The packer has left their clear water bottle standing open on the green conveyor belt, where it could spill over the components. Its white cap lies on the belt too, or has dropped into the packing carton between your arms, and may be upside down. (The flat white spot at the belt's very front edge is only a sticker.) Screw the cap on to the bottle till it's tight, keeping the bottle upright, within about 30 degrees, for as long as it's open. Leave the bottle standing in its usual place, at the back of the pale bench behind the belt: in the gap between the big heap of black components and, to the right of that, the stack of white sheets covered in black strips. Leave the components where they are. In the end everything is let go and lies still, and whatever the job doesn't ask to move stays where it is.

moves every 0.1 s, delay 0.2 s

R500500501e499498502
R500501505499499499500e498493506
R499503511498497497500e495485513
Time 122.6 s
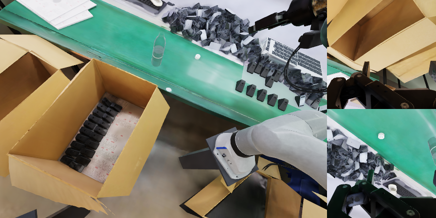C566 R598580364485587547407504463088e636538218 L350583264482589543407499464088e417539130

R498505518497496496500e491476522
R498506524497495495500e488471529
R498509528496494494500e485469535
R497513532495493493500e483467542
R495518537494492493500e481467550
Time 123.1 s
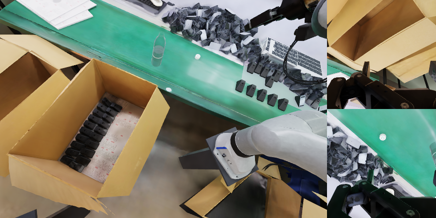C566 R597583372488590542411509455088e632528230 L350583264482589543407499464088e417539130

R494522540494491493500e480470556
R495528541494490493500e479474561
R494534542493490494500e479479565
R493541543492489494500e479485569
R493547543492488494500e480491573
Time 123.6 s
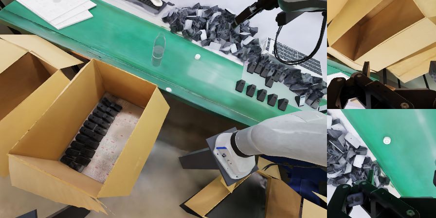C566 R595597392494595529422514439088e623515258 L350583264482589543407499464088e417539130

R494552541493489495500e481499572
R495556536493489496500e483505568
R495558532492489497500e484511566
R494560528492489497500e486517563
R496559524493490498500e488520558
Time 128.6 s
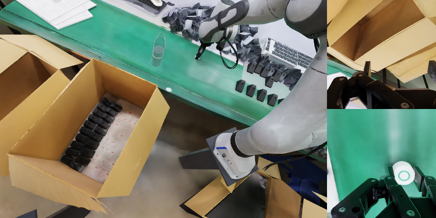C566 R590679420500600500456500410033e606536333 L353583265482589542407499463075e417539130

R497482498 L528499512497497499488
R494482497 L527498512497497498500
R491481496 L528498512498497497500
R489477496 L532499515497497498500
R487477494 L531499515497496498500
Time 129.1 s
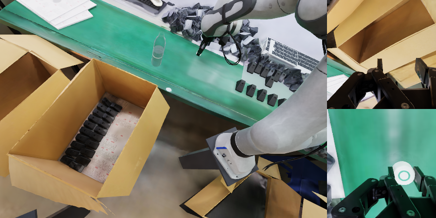C566 R588670420500600500456500410033e606532328 L365582270483591538409500459052e417536132

R485480494 L531499514497496497500
R483481494 L531498514497496498500
R483480494 L532498513497496498500
R484479494 L532498514497496498500
R484481494 L531498514497497497500
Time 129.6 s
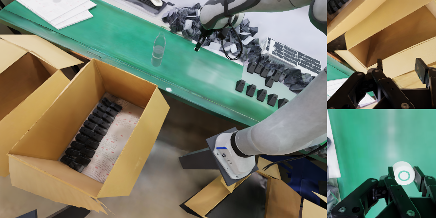C566 R579658417500600500456500410033e605527321 L383582278484593532412501452052e416531139

R483480494 L531499514497497498500
R483480494 L532499514497496498500
R484480494 L532499514497496498500
R483480494 L531498514497496498500
R483479494 L530498514497496497500
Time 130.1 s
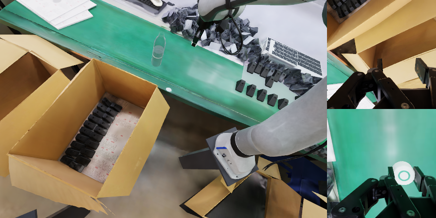C566 R571648414500600500456500410033e604524316 L398581284485595527415502447052e416526146

R483479495 L531498514497497498500
R483479494 L530499514497497498500
R483480495 L531499515497496498500
R483481495 L530499514497496498500
R483480494 L530498514497496498500
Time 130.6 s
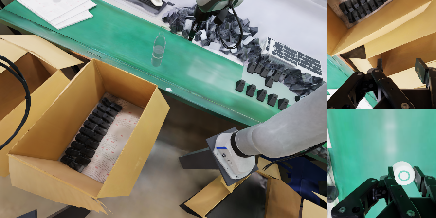C566 R561637411500600500456500410033e603521310 L416580292488597521419503441052e416520157

R483479494 L531498514497496498500
R483479494 L531498514497496498500
R483480494 L530498514496496498500
R483481494 L530498515496496498500
R483482495 L530498515497497498500
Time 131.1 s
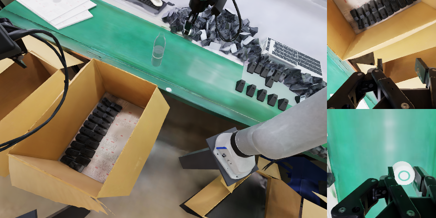C566 R552626408500600500456500410033e602519307 L432580298491598516424503435052e416516170

R482483494 L530498515497497499500
R481486494 L530498514497496499500
R480487494 L531498514497496498500
R479489493 L530498515497496498500
R478492493 L530499515497496498500
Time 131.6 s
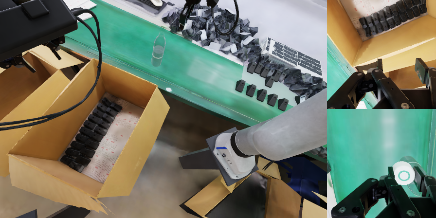C566 R543618405500600500456500410033e601519305 L447579305493599511428502431052e413514183

R478495493 L531498515497497499500
R477496494 L530498515497497499500
R477495494 L531497515497496498500
R477495494 L531498514497496498500
R482496495 L526499512498497499500
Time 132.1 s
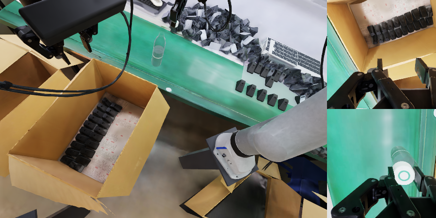C566 R530614401500600500456500410033e598519305 L465578313497600505433502426052e407514204

R488498497 L521498510498497499500
R491498498 L517497507
R491499498 L513498506498499500500
R493499498 L511500506499499500500
R495499499 L508500505
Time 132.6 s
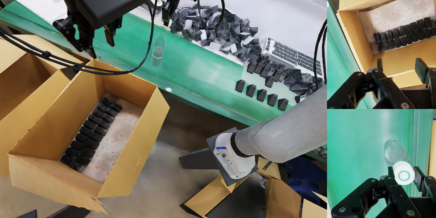C566 R524613399500600500456500410033e596520306 L475577317499600502436501423052e403519220

R496499500 L506500504499499499500
R495499500 L506499503
R495500499 L507500504499499500500
R495500499 L507500504
R496499499 L506500503500499500500
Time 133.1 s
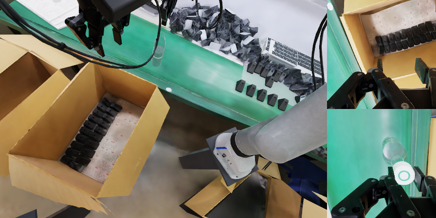C566 R522612398500600500456500410033e596521306 L479577319500600500437500422052e404521225

R498500500 L502500502
R499500500
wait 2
R499503500
R499506501
R498507501
R498507501
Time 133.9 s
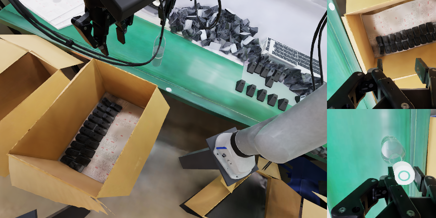C566 R521613398500600499456500410033e595521306 L481577320500600500438500422052e405523228

R499507500
R499506501
R499507501
R498507501
R499507501
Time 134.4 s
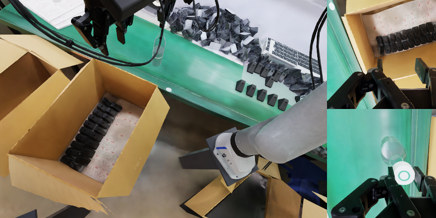C566 R520616398500600499456500410033e594522307 L481577320500600500438500422052e405523228

R498507501
R499507501
R499506501
R499507501
R498507501
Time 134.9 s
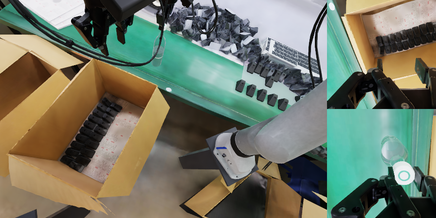C566 R520620398500600499456500410033e594522309 L481577320500600500438500422052e405523228

R498507501
R499507501
R500507500
R500506500
R499507501
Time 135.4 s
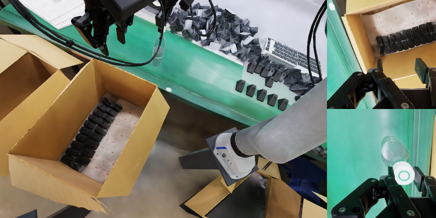C566 R520622398500600499456500410033e593523309 L481577320500600500438500422052e405523228

R499507501
R500507501
R500507501
R500507500
R499507500
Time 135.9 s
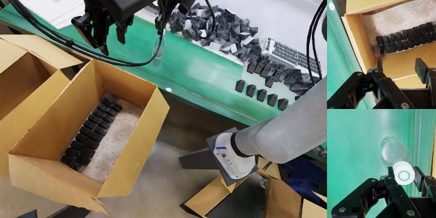C566 R520626399500600499456500410033e593523310 L481577320500600500438500422052e405523228

R499507500
R499507501
R499507500
R499508501
R500500500
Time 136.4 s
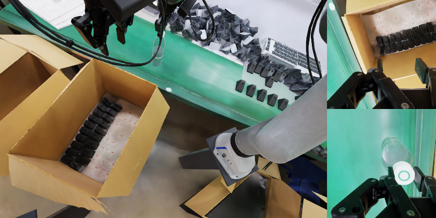C566 R520629399500600500456500410033e592524311 L481577320500600500438500422052e405523228

R500500500
hold
hold
hold
R500500500500500500540
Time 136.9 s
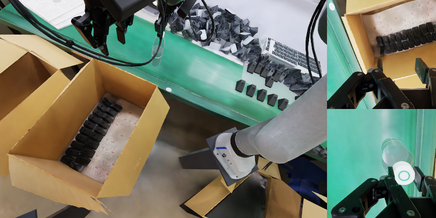C566 R519629399500600500456500410033e592524311 L481577320500600500438500422052e405523228

R500500500500500500540
R500500500500500500540
R500500500500500500540
R500500500500500500536
R500500500500500500527
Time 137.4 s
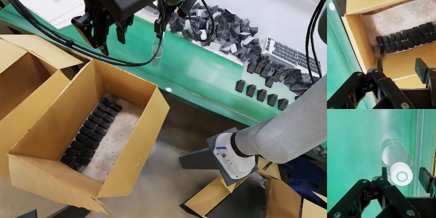C566 R520629399500600500456500410061e592524311 L481577320500600500438500422052e405523228

R500500500500500500517
R500500500500500500508
hold
hold
hold
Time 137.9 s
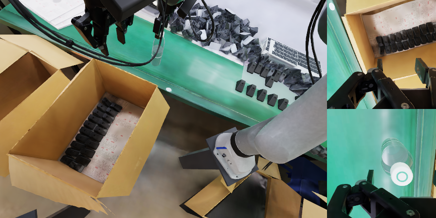C566 R520629399500600500456500410087e593524311 L481577320500600500438500422052e405523228

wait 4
R500502499501500503500
R501503499502500505500
R504506498505500510500
R505507498507500514500
R506509496509500517500
R506510495509500517500
R503510495509500518500
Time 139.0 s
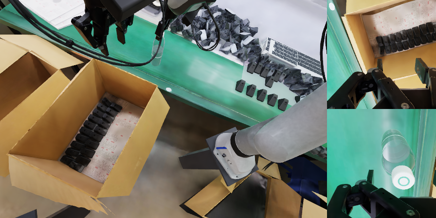C566 R520631399484598508456500410087e596521307 L481577320500600500438500422052e405523228

R503511496508499518500
R502512498508499518500
R499510500507499516500
R498508500506500511500
R498508501505500510500
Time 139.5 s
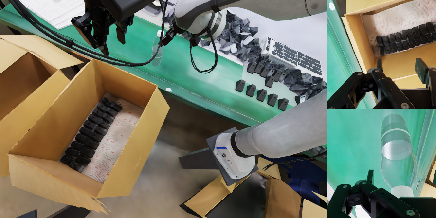C566 R522637398453586522457500410087e601518303 L481577320500600500438500422052e405523228

R499506500504500508500
R499507501505500510500
R499507501505500508500
R497509501506500511500
R497507503505500509500
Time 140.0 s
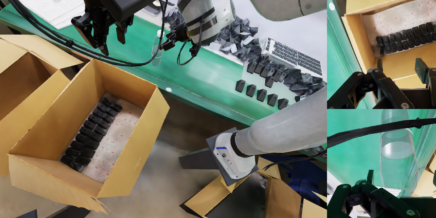C566 R522641397442577528457500410087e601520307 L481577320500600500438500422052e405523228

R496508504506501512500
R497506502504500508500
R496507502504500507500
R495505504503500506500
R493505504504500507500
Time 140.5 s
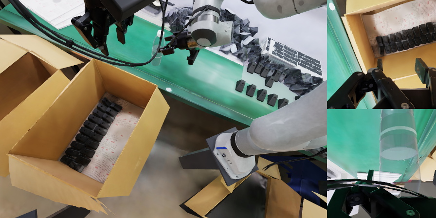C566 R520645398430563534457500410087e603523314 L481577320500600500438500422052e405523228

R496507503503500506500
R496505503502500505500
R495504502502500504500
R495504503503500504500e493503502
R496503503502501503500e492502501
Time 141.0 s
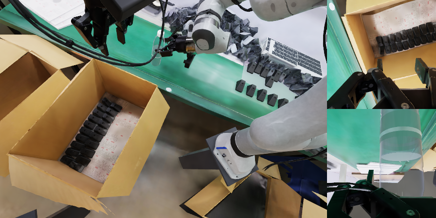C566 R517647400424553537457499410087e603525317 L481577320500600500438500422052e405523228

R497502500
hold
hold
hold
hold
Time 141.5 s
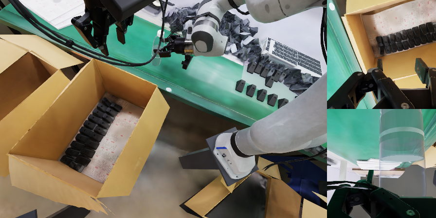C566 R516648400422550538456500410087e601525318 L481577320500600500438500422052e405523228

R500500500500500500460
R500500500500500500460
R500500500500500500460
R500500500500500500460
R500500500500500500460
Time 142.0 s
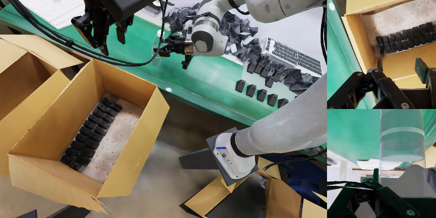C566 R516648400423550538456500410069e601525318 L481577320500600500438500422052e405523228

R500500499500499500460
R500500499500499500460
R500500499500500500460
hold
hold
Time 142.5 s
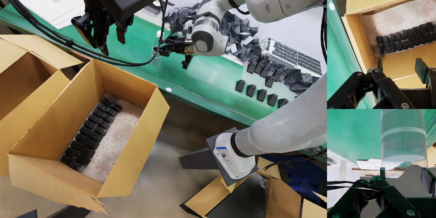C566 R516648400422550538456500410056e601525318 L481577320500600500438500422052e405523228

hold
hold
R500493499
R500486499
R497469494500498501490
R495457490500496501490
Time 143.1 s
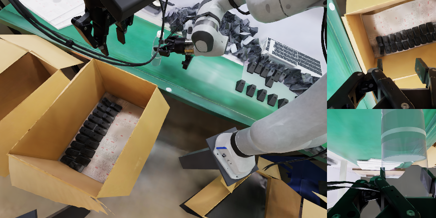C566 R516647400423551538456500410056e602524316 L481577320500600500438500422052e405523228

R491453479500493500490
R488455472500492500490
R485458467499491500490
R485459467500490501490
R486468469500490500490
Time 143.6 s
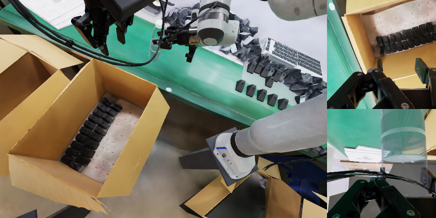C566 R511625388419550529467500406056e603516298 L481577320500600500438500422052e405523228

R487477471499492500490
R490486476499493500490
R488489475500493501490
R487493472500493501490
R486496471500493500490
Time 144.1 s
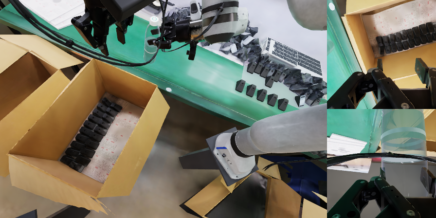C566 R504614374415550516482501402056e604513283 L481577320500600500438500422052e405523228

R486496472500493500490
R486496471500493501490
R486498472499493501490
R486497472500493501490
R485495471500493501490
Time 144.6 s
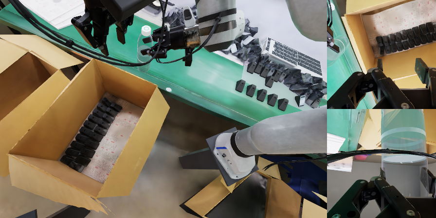C566 R497614357414550504495500400056e604512278 L481577320500600500438500422052e405523228

R487496471500493500490
R487497471500493500490
R485496471500493500490
R486497472499493501490
R486497472500493500490
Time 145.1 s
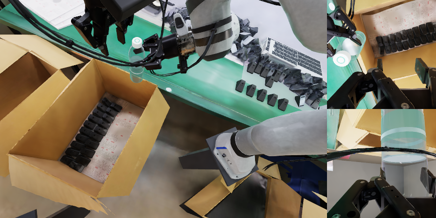C566 R490614343414550494507501400056e604512274 L481577320500600500438500422052e405523228

R486497471500492501490
R485497472500493500490
R487496477500494501490
R490496484500496500490
R492497486500496500490
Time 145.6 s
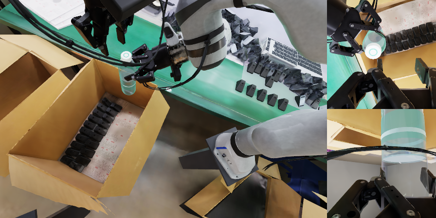C566 R483614328415550483520501402056e604512272 L481577320500600500438500422052e405523228

R492497488500497500490
R493497491499498501490
R494497494499498501490
R495497495
R495497495500498501490
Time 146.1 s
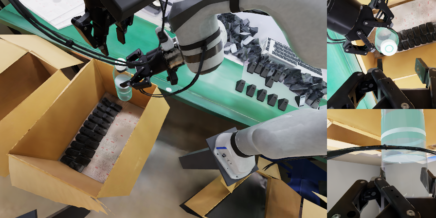C566 R480614320417550477526500404056e604512271 L481577320500600500438500422052e405523228

R495497494
R495497494500498500490
R495497496
R496497498
R498497501
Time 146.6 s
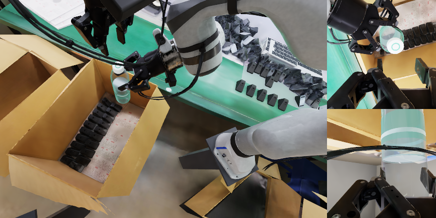C566 R479614317417550475529501404056e603513272 L481577320500600500438500422052e405523228

R498497502
R498497502
R498497501
R498497501
R498497501
R498497501
R498497501
R498498501
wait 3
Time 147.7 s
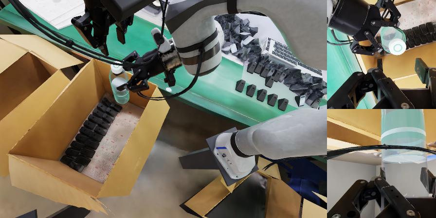C566 R478613317417550475529501404056e603513272 L481577320500600500438500422052e405523227

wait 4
L500504499
L500509498
L501520497
L500524496
L500519497
L499513498
L499511497
L499513497
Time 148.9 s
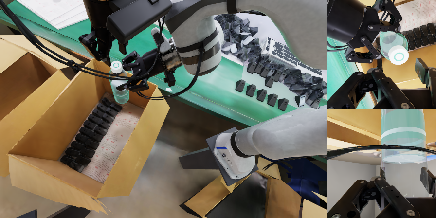C566 R478613317417550475529501404056e603513272 L481586319500600500438500422052e404522226

L500511498
L500508498
L499505498
L499505498
L499506499
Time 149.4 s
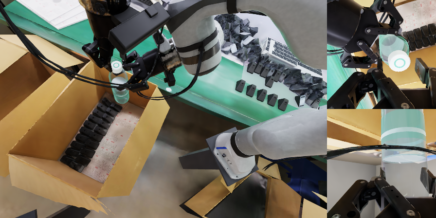C566 R478613317417550475529501404056e603513272 L481591318500600500438500422052e404521225

L500508498
L500506499
L500502499
hold
hold
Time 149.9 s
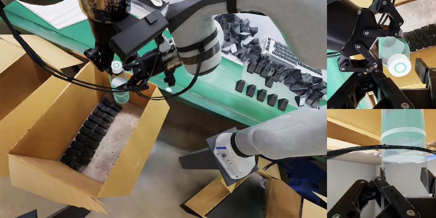C566 R478613317417550475529501404056e603513272 L481594317500600500438500422052e404521225

hold
L499500500499500500460
L499500500499500500460
L500500500499500500460
L501500500500500499461
L501500499500500500467
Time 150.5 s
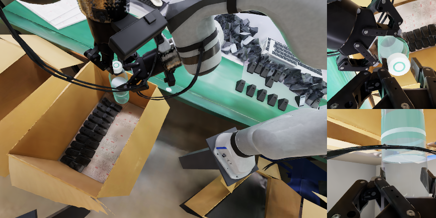C566 R478613317417550475529501404056e603513272 L481594317500600500438500422034e404521225

L501500499500500500467
L501500499500500500467
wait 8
L500500499500508500490
L500502499500516500490
L500503500500533500490
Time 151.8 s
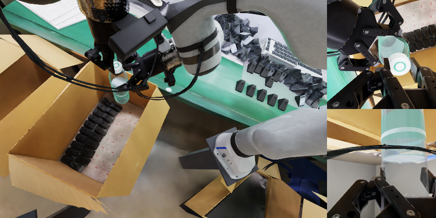C566 R478613317417550475529501404056e603513272 L481594317500600500435500424034e404521225

L500504500499546500490
L500505500499549500490
R499498501 L499505500499549500490
R499497501 L499506499499549500490
R499497500 L499506499499549500490
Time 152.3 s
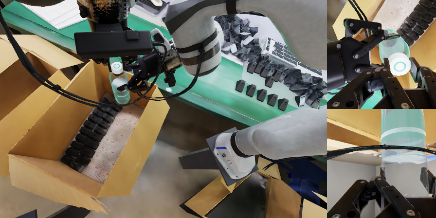C566 R478614317417551475529501404056e603513272 L481595317500600500401500484034e403522226

R499497500 L499506499499550500490
R498497500 L500500500500500500490
R498497499 L500500500500500500490
R499498498 L501500500501510501490
R500499498 L500501500499505499490
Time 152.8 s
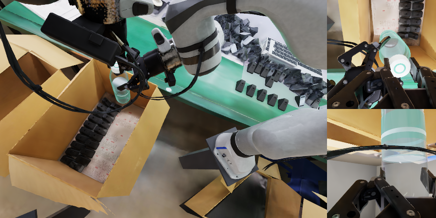C566 R478614318417550475529501404056e603513272 L481594317500600501410499543033e401522227

hold
hold
hold
L500502501
L500502501
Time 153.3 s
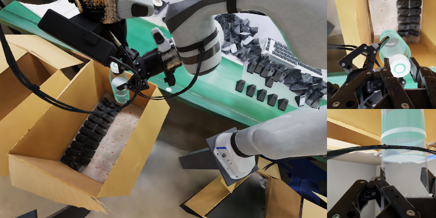C566 R478614317417550475529501404056e603513272 L481594317500600501412500547033e401522226

L500502501
L500502501
L500502501
L500502501
L500502501
L500502501
L500507501
L500507501
L500507502500505500490
R498498501 L499505502500509500490
R498498501 L500500500500500500490
R498498500 L500500500500500500490
L500500500
L500501500
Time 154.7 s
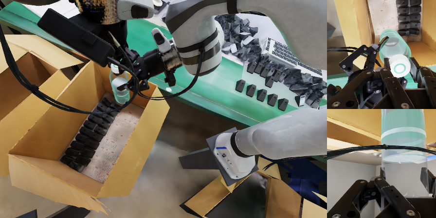C566 R478613317417550475529501404056e603513272 L481594317500600501414500551033e401522226

L500500500
hold
L500501500
R501502501
R501502501
R501502501 L500501500500500500519
R501502501 L500501500500500500519
L500501500500500500519
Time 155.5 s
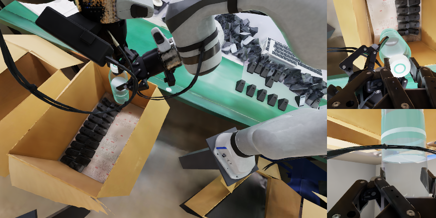C566 R478613317417550475529501404056e603513272 L481594317500600501414499552033e401521226

R501502500 L499500502500500500512
R501503499 L498499503
R501502499 L498499503
R501502499 L498499502
R501502499 L498498502
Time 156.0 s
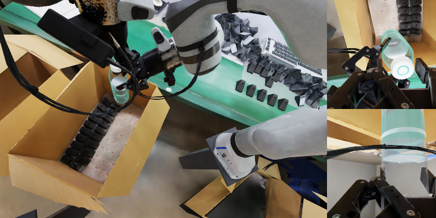C566 R478613318417550475529500404056e603513272 L482594316500600500414500552052e401522226

R501501499 L498499502
L498499501
L498499501
L498499501
L498488501
L498477501
L498463500
L499459499
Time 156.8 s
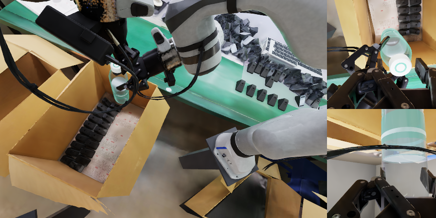C566 R478613317417550475529501404056e603513272 L481592317501600501414500552052e401522226

L499463500
L498470501
L499486501
L499496502
L500502502
